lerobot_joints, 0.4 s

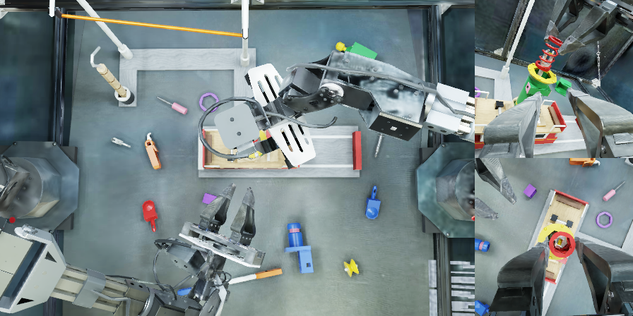R joints -20 6 -4 21 67 -48, 88 -9 234, -20 43 -88, 91 42 1, 26. L joints -28 29 6 83 97 -157, -5 10 199, 95 -31 -1, -27 -82 51, 26. Camera -3 4 857, 8 2 -100, 1 -100 -2
{"right_j1.pos": -19.9, "right_j2.pos": 6.0, "right_j3.pos": -3.9, "right_j4.pos": 20.7, "right_j5.pos": 66.9, "right_j6.pos": -48.1, "right_grip.pos": 46, "left_j1.pos": -28.5, "left_j2.pos": 29.0, "left_j3.pos": 6.3, "left_j4.pos": 82.8, "left_j5.pos": 97.2, "left_j6.pos": -156.7, "left_grip.pos": 45}

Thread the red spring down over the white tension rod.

{"right_j1.pos": -20.0, "right_j2.pos": 6.1, "right_j3.pos": -3.0, "right_j4.pos": 20.6, "right_j5.pos": 66.9, "right_j6.pos": -48.5, "right_grip.pos": 0, "left_j1.pos": -28.5, "left_j2.pos": 29.0, "left_j3.pos": 6.3, "left_j4.pos": 82.8, "left_j5.pos": 97.2, "left_j6.pos": -156.7, "left_grip.pos": 46}
